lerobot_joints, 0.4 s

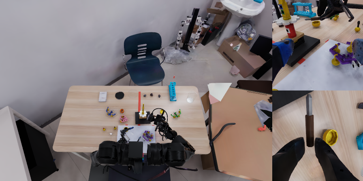R joints 15 30 -44 81 -11 12 -32, 345 -131 69, 65 12 -75, 73 -37 58, 9. L joints -3 -27 61 51 -16 1 -64, 213 30 98, 63 -77 6, -76 -64 -12, 80. Camera -139 9 1249, 53 2 -85, 1 -100 -2
{"right_j1.pos": 14.9, "right_j2.pos": 30.5, "right_j3.pos": -44.5, "right_j4.pos": 80.6, "right_j5.pos": -11.4, "right_j6.pos": 11.6, "right_j7.pos": -32.4, "right_grip.pos": 10, "left_j1.pos": -2.6, "left_j2.pos": -27.1, "left_j3.pos": 60.9, "left_j4.pos": 50.8, "left_j5.pos": -16.2, "left_j6.pos": 0.8, "left_j7.pos": -63.9, "left_grip.pos": 88}

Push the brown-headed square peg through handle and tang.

{"right_j1.pos": 19.0, "right_j2.pos": 32.4, "right_j3.pos": -49.1, "right_j4.pos": 76.6, "right_j5.pos": -23.5, "right_j6.pos": 15.4, "right_j7.pos": -19.4, "right_grip.pos": 0, "left_j1.pos": -2.6, "left_j2.pos": -27.1, "left_j3.pos": 60.9, "left_j4.pos": 50.8, "left_j5.pos": -16.2, "left_j6.pos": 0.8, "left_j7.pos": -63.9, "left_grip.pos": 88}
